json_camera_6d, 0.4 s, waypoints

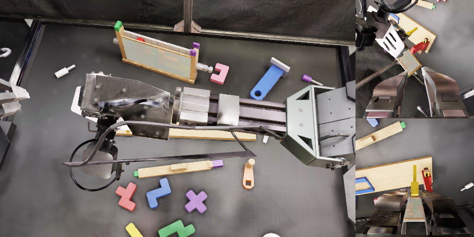R -96 -12 614, 1 10 100, -98 -22 4, 13. L -241 -28 467, 52 -1 85, -75 48 46, 21. Camera 699, -1 -43 -90
{"right": {"position": [-0.096, -0.012, 0.614], "rotation": [-0.221, 0.971, -0.092, -0.975, -0.219, 0.035], "gripper": 0.013}, "left": {"position": [-0.241, -0.028, 0.467], "rotation": [0.414, 0.878, -0.239, -0.747, 0.478, 0.461], "gripper": 0.021}}

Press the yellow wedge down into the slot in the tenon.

{"right": {"position": [-0.117, -0.023, 0.637], "rotation": [-0.130, 0.956, 0.263, -0.991, -0.137, 0.009], "gripper": 0.000}, "left": {"position": [-0.246, -0.031, 0.472], "rotation": [0.429, 0.859, -0.280, -0.746, 0.511, 0.427], "gripper": 0.022}}
